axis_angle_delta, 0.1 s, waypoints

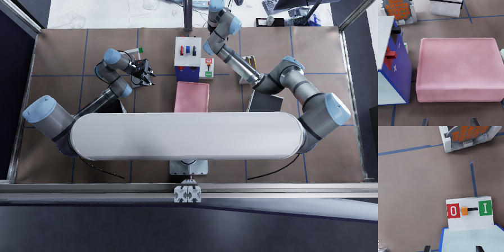R 697 -162 317, 3 -2 -100, -99 15 -4, 57. L 434 205 302, -6 -57 -82, -99 11 0, 52. Camera -141 -15 1607, 21 1 -98, -1 -100 -1

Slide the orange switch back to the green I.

right position: -0.9 0.4 -6.7; rotation: 0.47 0.53 0.70 1.0; gripper: 5.5
left position: 0.0 0.0 0.0; rotation: 0.98 -0.17 0.03 0.7; gripper: 5.2
